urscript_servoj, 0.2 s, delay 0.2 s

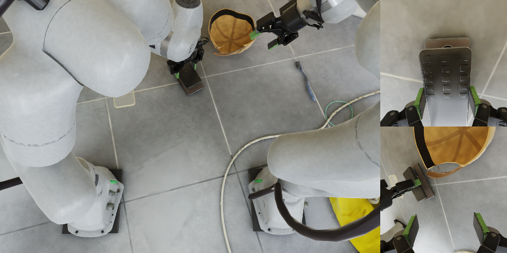R joints -13 1 5 -137 42 123 -36, 470 -253 183, -1 57 -82, -1 -82 -57, 87. L joints -50 22 15 -130 -12 151 -56, 439 3 45, 1 1 -100, 50 -86 -1, 69. Camera -118 23 920, 35 -4 -94, -1 -100 4
servoj([-0.2307, 0.0160, 0.0891, -2.3892, 0.7310, 2.1465, -0.6224]) # right
rq_move(1) # right
servoj([-0.8739, 0.3863, 0.2553, -2.2756, -0.2062, 2.6379, -0.9738]) # left
rq_move(53) # left

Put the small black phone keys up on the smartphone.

rq_move(0) # right
servoj([-0.8544, 0.4417, 0.2287, -2.2609, -0.2374, 2.6828, -0.9520]) # left
rq_move(170) # left
